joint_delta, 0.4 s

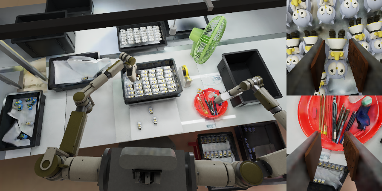R joints -8 18 -96 87 77 0, 448 -506 202, 8 3 -100, 40 -91 0, 27. L joints 11 91 -37 -95 73 54, 647 94 147, 0 -25 -97, -100 0 0, 27. Camera 40 7 1273, 38 3 -93, 3 -100 -2

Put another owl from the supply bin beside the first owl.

R500500500500500500501 L403362352445575477487
